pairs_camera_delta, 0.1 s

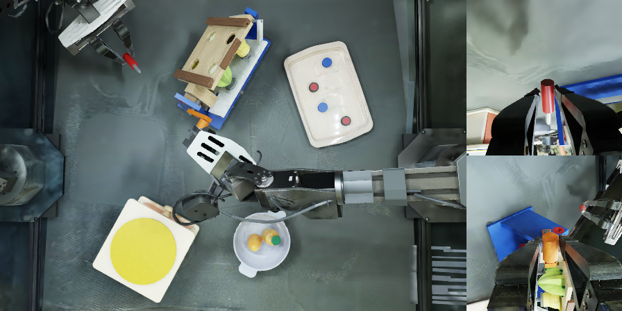R -65 -38 707, -54 -39 75, -63 -41 -66, 18. L -224 -208 794, 31 43 85, 76 -65 5, 14. Camera 856, 0 -6 -100

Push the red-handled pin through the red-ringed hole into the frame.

R: position x=+11 y=+7 z=+25 rotation rx=-1.4 ry=+2.0 rz=+0.4 grip=-18 | L: position x=+10 y=+39 z=-12 rotation rx=-13.0 ry=-2.1 rz=-17.3 grip=-14
